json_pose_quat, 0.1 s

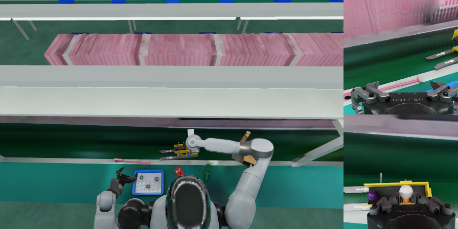R 488 -52 170, 38 4 -93, 9 -100 0, 27. L 300 343 171, 78 -21 -59, -28 -96 -4, 102. Camera -81 37 1383, 57 3 -82, 2 -100 -2
{"right": {"position": [0.488, -0.052, 0.170], "rotation": [0.010, -0.980, -0.042, -0.193], "gripper": 0.027}, "left": {"position": [0.300, 0.343, 0.171], "rotation": [0.048, 0.881, -0.136, 0.450], "gripper": 0.102}}

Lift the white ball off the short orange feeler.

{"right": {"position": [0.487, -0.051, 0.175], "rotation": [0.010, -0.980, -0.043, -0.193], "gripper": 0.021}}
